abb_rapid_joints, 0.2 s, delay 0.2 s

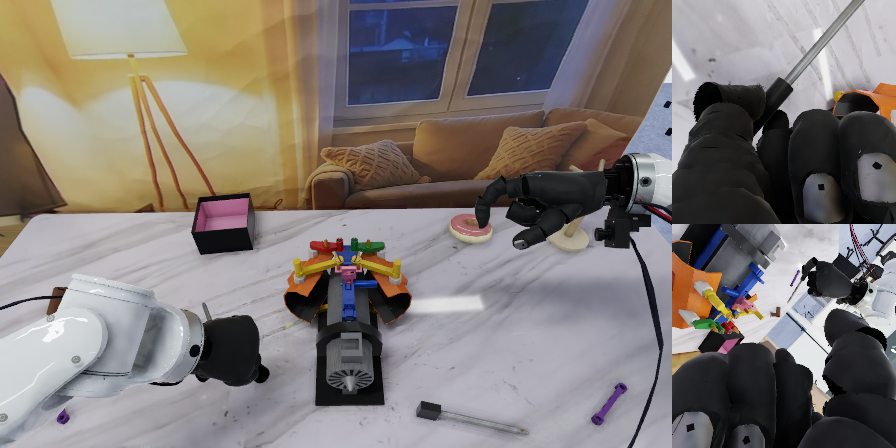R joints -43 -35 49 -66 40 -40 69, 457 -232 324, -54 67 -50, -83 -52 21, 42, tips -62 -105 192, -51 -158 205, -50 -116 104, -25 -109 113, -14 -106 108. L joints 73 -36 -52 -125 70 -49 -42, 353 152 152, 13 29 -95, 50 -84 -19, 10, tips -14 126 204, -5 133 199, -23 116 122, -2 109 119, 11 106 111. Camera 88 -19 703, 71 2 -70, 1 -100 -2
T_ROB_R: MoveAbsJ [-42.6,-35.4,49.1,-66.5,39.7,-40.2,69.5], vmax, fine, tool0;
T_ROB_R: g_MoveTo 41.7;
T_ROB_R: Set_thumb [-62.4,-105.0,191.7];
T_ROB_R: Set_index [-51.3,-158.0,204.7];
T_ROB_R: Set_middle [-49.8,-115.8,103.7];
T_ROB_R: Set_ring [-25.4,-108.6,112.9];
T_ROB_R: Set_little [-14.0,-106.4,107.5];
T_ROB_L: MoveAbsJ [73.1,-35.9,-51.6,-125.4,69.9,-49.2,-42.4], vmax, fine, tool0;
T_ROB_L: g_MoveTo 10.2;
T_ROB_L: Set_thumb [-13.8,126.0,204.4];
T_ROB_L: Set_index [-4.8,132.7,199.4];
T_ROB_L: Set_middle [-23.3,116.2,121.6];
T_ROB_L: Set_ring [-2.4,109.3,119.1];
T_ROB_L: Set_little [11.2,105.9,111.2];

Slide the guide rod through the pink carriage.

T_ROB_R: g_MoveTo 44.5;
T_ROB_R: Set_thumb [-61.7,-105.5,191.6];
T_ROB_R: Set_index [-50.8,-157.3,204.5];
T_ROB_R: Set_ring [-25.4,-108.7,112.8];
T_ROB_L: MoveAbsJ [59.4,-42.0,-39.0,-126.1,63.8,-53.1,-48.6], vmax, fine, tool0;
T_ROB_L: g_MoveTo 0.0;
T_ROB_L: Set_thumb [-13.9,126.0,204.4];
T_ROB_L: Set_index [-4.8,132.8,199.4];
